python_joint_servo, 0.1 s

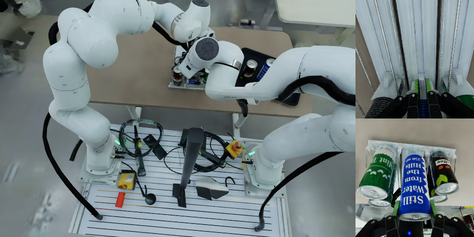R joints 31 -19 23 -143 -29 144 -109, 343 -12 168, 55 6 -83, -12 99 0, 54. L joints -25 17 -21 -109 3 122 -47, 424 -16 53, -7 1 -100, -1 -100 -1, 15. Camera -305 16 907, 43 3 -90, 8 -100 1
right.servo_j([0.547, -0.338, 0.409, -2.492, -0.515, 2.519, -1.900])
right.gripper.move(0.054)
left.servo_j([-0.428, 0.295, -0.365, -1.900, 0.058, 2.132, -0.816])
left.gripper.move(0.015)

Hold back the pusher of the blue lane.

right.gripper.move(0.013)
left.gripper.move(0.016)
